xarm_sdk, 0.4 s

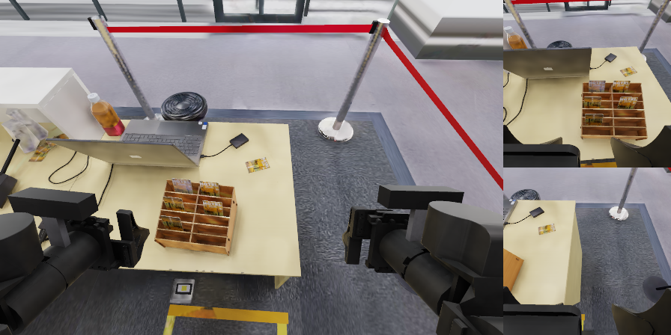R 334 -256 228, 72 -2 -70, -2 -100 2, 74. L 338 216 237, 81 -7 -58, -9 -100 0, 74. Camera 221 -35 644, 57 1 -82, 2 -100 0
right.set_servo_cartesian([333.8, -256.5, 228.5, 178.7, -46.0, -0.1])
right.set_gripper_position(846)
left.set_servo_cartesian([338.0, 216.0, 236.8, -179.7, -54.3, -5.2])
left.set_gripper_position(850)

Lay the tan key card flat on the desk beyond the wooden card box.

left.set_servo_cartesian([364.0, 173.3, 207.0, -180.6, -67.3, -4.6])
